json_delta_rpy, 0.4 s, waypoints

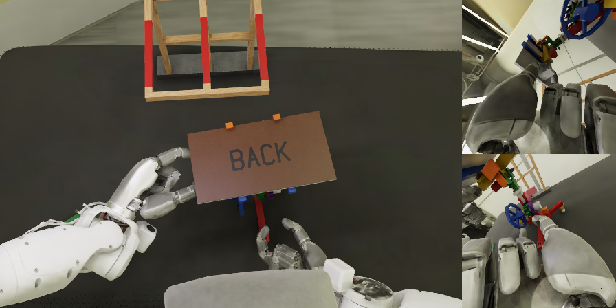R 326 -46 130, 93 36 5, 34 -91 24, 26, tips -49 -73 197, -45 -106 196, -28 -73 100, -8 -77 94, 10 -85 84. L 402 95 222, 19 -97 -17, 98 21 -7, 17, tips -46 80 192, -46 106 191, -28 77 99, -7 79 94, 11 85 83. Camera 170 35 1015, 32 1 -95, 2 -100 0

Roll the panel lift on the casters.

{"right": {"position": {"x": -4.8, "y": 10.2, "z": -34.4}, "rotation": {"roll": 3.2, "pitch": 11.8, "yaw": -4.5}, "grip": 0.31, "thumb": {"thumb_x": 0.1, "thumb_y": -0.2, "thumb_z": -0.1}, "index": {"index_x": 0.2, "index_y": 0.4, "index_z": -0.1}, "middle": {"middle_x": -0.1, "middle_y": -0.1, "middle_z": -0.1}}, "left": {"position": {"x": 0.0, "y": 0.0, "z": -0.1}, "rotation": {"roll": 0.0, "pitch": 0.1, "yaw": 0.0}, "grip": 0.00, "thumb": {"thumb_x": -0.4, "thumb_y": -0.8, "thumb_z": 0.4}, "middle": {"middle_x": 0.0, "middle_y": -0.1, "middle_z": 0.1}, "ring": {"ring_x": 0.0, "ring_y": 0.1, "ring_z": -0.1}}}
